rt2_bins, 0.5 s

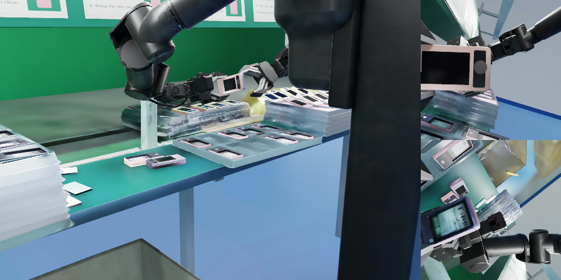R 295 -59 207, 0 98 -21, 62 17 77, 72. L 333 9 203, -14 -99 2, -27 2 -96, 53. Camera -628 980 384, 70 -66 -26, -69 -73 0

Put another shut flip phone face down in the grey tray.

0 132 143 133 162 62 130 82 128 128 127 127 128 129 165
